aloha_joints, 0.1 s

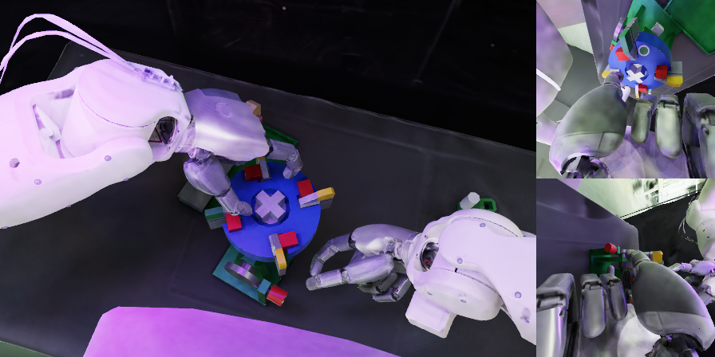R joints 118 -44 -48 110 -9 10 -20, 321 -34 154, -55 71 -44, -54 10 84, 36, tips -47 -71 200, -43 -113 200, -21 -75 99, -2 -79 92, 15 -87 82. L joints 77 -56 18 110 -98 37 4, 401 66 247, -16 -26 -95, 85 -53 0, 61, tips -54 64 200, -54 137 201, -20 75 102, 0 77 96, 19 83 84. Camera 187 3 796, 38 9 -92, 24 -97 0
[1.350, -0.984, 0.321, 1.928, -1.706, 0.653, 0.066, 0.63, -0.054, 0.064, 0.200, -0.054, 0.137, 0.201, -0.020, 0.075, 0.102, 0.000, 0.077, 0.096, 0.019, 0.083, 0.084, 2.052, -0.760, -0.839, 1.911, -0.158, 0.173, -0.357, 0.38, -0.047, -0.071, 0.200, -0.043, -0.113, 0.200, -0.021, -0.075, 0.099, -0.002, -0.079, 0.092, 0.015, -0.087, 0.082]

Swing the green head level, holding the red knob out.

[1.350, -0.984, 0.321, 1.928, -1.706, 0.653, 0.066, 0.62, -0.054, 0.064, 0.200, -0.054, 0.137, 0.201, -0.020, 0.075, 0.102, 0.000, 0.077, 0.095, 0.019, 0.083, 0.084, 2.057, -0.713, -0.873, 1.902, -0.134, 0.152, -0.329, 0.40, -0.047, -0.071, 0.200, -0.042, -0.113, 0.200, -0.021, -0.075, 0.099, -0.002, -0.079, 0.093, 0.015, -0.087, 0.082]
